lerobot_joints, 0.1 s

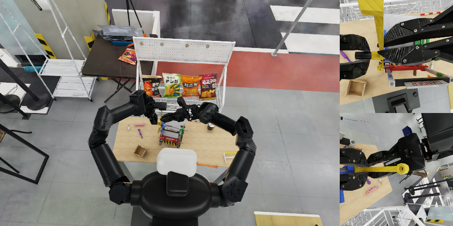R joints -92 -33 104 -82 -88 21 33, 518 79 265, 4 87 -48, 93 -20 -30, 10. L joints 74 147 66 -84 41 29 -64, 512 122 221, -10 -24 -97, -98 21 5, 18. Camera -125 42 1408, 52 -1 -85, 2 -100 3
{"right_j1.pos": -92.0, "right_j2.pos": -32.9, "right_j3.pos": 103.7, "right_j4.pos": -81.7, "right_j5.pos": -87.8, "right_j6.pos": 20.6, "right_j7.pos": 33.2, "right_grip.pos": 11, "left_j1.pos": 74.1, "left_j2.pos": 147.0, "left_j3.pos": 66.0, "left_j4.pos": -83.5, "left_j5.pos": 40.6, "left_j6.pos": 29.1, "left_j7.pos": -63.7, "left_grip.pos": 19}

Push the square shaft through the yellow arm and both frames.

{"right_j1.pos": -92.0, "right_j2.pos": -32.9, "right_j3.pos": 103.8, "right_j4.pos": -81.8, "right_j5.pos": -87.7, "right_j6.pos": 20.5, "right_j7.pos": 33.1, "right_grip.pos": 0, "left_j1.pos": 74.1, "left_j2.pos": 146.8, "left_j3.pos": 66.2, "left_j4.pos": -83.9, "left_j5.pos": 40.6, "left_j6.pos": 29.1, "left_j7.pos": -63.3, "left_grip.pos": 0}
